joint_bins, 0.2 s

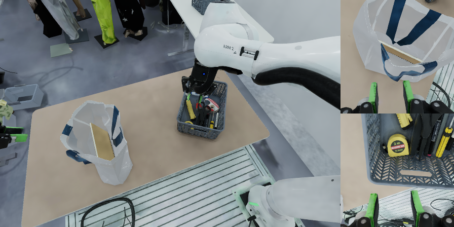R joints -20 -4 35 -112 16 101 40, 473 -211 226, -15 19 -97, -48 -87 -10, 40. L joints -47 -39 47 -125 -7 111 53, 467 381 340, 17 -57 -81, -85 -50 17, 33. Camera 133 20 774, 48 -17 -86, -35 -94 -1

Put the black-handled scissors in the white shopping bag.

126 131 125 126 127 127 127 123 128 128 128 128 128 128 128 101
